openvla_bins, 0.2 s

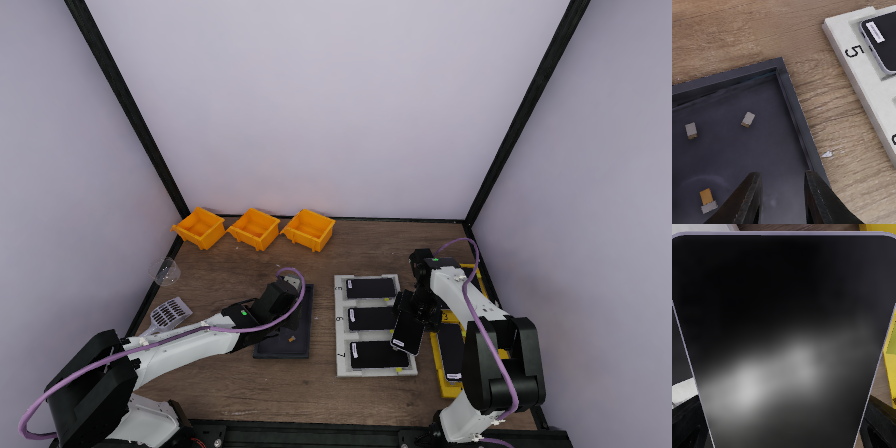R 214 277 813, -8 71 70, 91 34 -25, 76. L -119 233 822, 27 6 96, 94 19 -27, 21. Camera 859, 1 -69 -73

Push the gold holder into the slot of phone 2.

146 133 126 128 121 121 102 126 125 130 132 124 120 64
